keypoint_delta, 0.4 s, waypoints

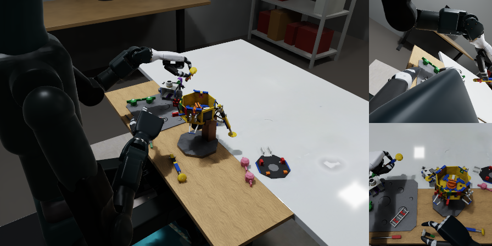R -165 603 899, -38 10 92, 72 -59 36, 34, tips -29 54 215, -22 103 208, -28 67 143, -46 80 131, -69 90 130. L 20 583 1162, 76 63 -16, 53 -46 72, 12, tips 9 78 217, 2 112 213, 16 74 153, 34 84 140, 58 94 142. Camera 747, 0 58 81, 100 1 0

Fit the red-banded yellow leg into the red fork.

R453492620460446479481458492t500501500i500500500m500500500 L403489475531423476551411489t500500500
